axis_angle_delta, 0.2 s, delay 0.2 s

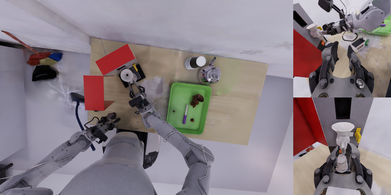R 378 6 184, 83 56 0, 56 -83 0, 22. L 171 73 199, 63 -77 -12, -76 -58 -29, 24. Camera 435 -65 912, -18 -3 -98, 11 -99 1

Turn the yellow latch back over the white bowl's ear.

right position: 1.6 -4.7 0.5; rotation: -0.55 0.68 0.48 0.4; gripper: 2.2
left position: 0.0 0.0 0.0; gripper: 2.4
